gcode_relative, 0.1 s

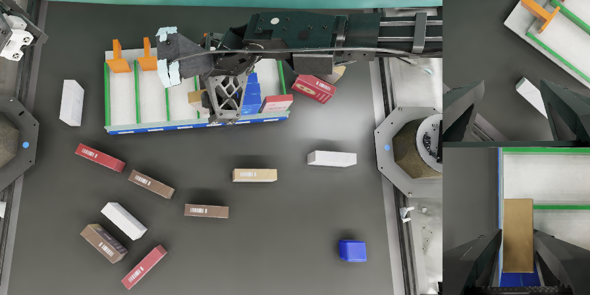R 78 11 130, -5 36 -93, 99 12 -1, 19. L 161 298 216, 31 -32 -90, -73 -69 0, 42. Camera -137 -3 677, 21 -3 -98, 1 -100 4

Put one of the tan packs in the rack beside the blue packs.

T1 G91 G1 X0.0 Y1.7 Z-3.4 A0.0 B0.0 C0.0 S7.1
T2 G91 G1 X0.0 Y0.0 Z0.0 A0.0 B0.0 C0.0 S42.6
